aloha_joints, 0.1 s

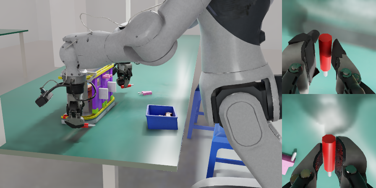R joints -35 -49 25 -71 -39 -29 71, 445 -281 40, 2 3 -100, 86 -51 0, 15. L joints 46 -61 -42 -71 34 41 -75, 444 248 46, 3 -1 -100, 28 -96 1, 14. Camera -28 1159 452, 25 -92 -29, -97 -26 0
[0.795, -1.060, -0.737, -1.244, 0.591, 0.723, -1.305, 0.12, -0.604, -0.860, 0.429, -1.242, -0.683, -0.509, 1.240, 0.12]

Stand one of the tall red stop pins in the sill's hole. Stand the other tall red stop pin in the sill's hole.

[0.894, -0.953, -0.792, -1.513, 0.592, 0.735, -1.200, 0.00, -0.651, -0.750, 0.490, -1.385, -0.666, -0.473, 1.103, 0.00]
